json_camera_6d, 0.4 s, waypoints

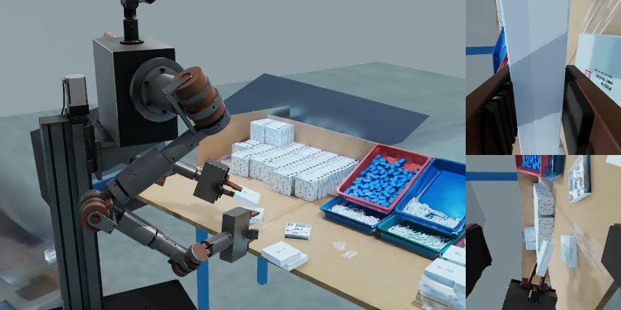R 63 218 1696, 55 -16 82, -7 97 24, 71. L 15 134 1972, 92 39 -6, -34 86 38, 22. Base. Camera 910, 0 -94 -34
{"right": {"position": [0.063, 0.218, 1.696], "rotation": [0.833, 0.193, -0.519, -0.074, 0.968, 0.241], "gripper": 0.071}, "left": {"position": [0.015, 0.134, 1.972], "rotation": [-0.197, 0.325, -0.925, -0.340, 0.862, 0.376], "gripper": 0.022}, "base": [0.000, 0.000, 0.000]}

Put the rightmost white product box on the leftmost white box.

{"right": {"position": [0.079, 0.274, 1.655], "rotation": [0.669, 0.258, -0.698, -0.160, 0.966, 0.203], "gripper": 0.072}, "left": {"position": [0.004, 0.153, 1.999], "rotation": [-0.221, 0.327, -0.919, -0.441, 0.807, 0.393], "gripper": 0.000}, "base": [0.000, 0.000, 0.000]}
